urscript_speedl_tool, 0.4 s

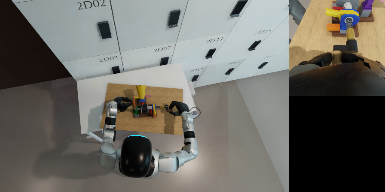R 187 1112 330, -71 71 -3, -8 -4 100, 15, tips -26 75 134, -25 95 126, -55 42 57. L -66 1066 366, 99 3 10, -9 66 75, 13, tips 24 71 127, 29 93 125, 56 43 50. Camera 1181, 1 93 36, 100 -1 0

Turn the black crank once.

speedl(in_tool([0.040, 0.035, -0.035, 0.01, 0.02, 0.01]), a=5) # right
rq_move(255) # right
set_thumb([0.000, 0.000, 0.000]) # right
set_index([0.000, 0.000, 0.000]) # right
set_middle([0.000, 0.000, 0.000]) # right
speedl(in_tool([0.000, 0.000, 0.001, 0.00, 0.00, 0.00]), a=5) # left
rq_move(255) # left
set_thumb([0.000, 0.000, 0.000]) # left
set_index([0.000, 0.000, 0.000]) # left
set_middle([0.000, 0.000, 0.000]) # left
